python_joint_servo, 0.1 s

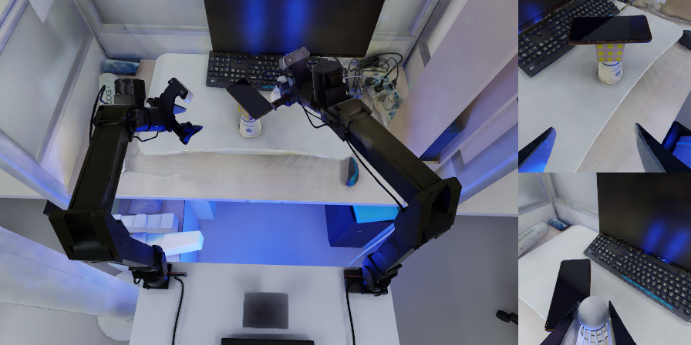R joints 28 93 85 -13 -7 -4, 448 -33 309, 74 55 -40, 60 -80 0, 25. L joints 4 80 74 -43 37 38, 373 213 238, 51 -58 -63, -74 -67 1, 77. Camera -140 25 930, 46 0 -89, 2 -100 1
right.servo_j([0.495, 1.619, 1.483, -0.221, -0.128, -0.072])
right.gripper.move(0.025)
left.servo_j([0.070, 1.399, 1.298, -0.759, 0.646, 0.664])
left.gripper.move(0.077)

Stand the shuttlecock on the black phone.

right.servo_j([0.523, 1.668, 1.533, -0.221, -0.103, -0.059])
right.gripper.move(0.024)
left.gripper.move(0.078)
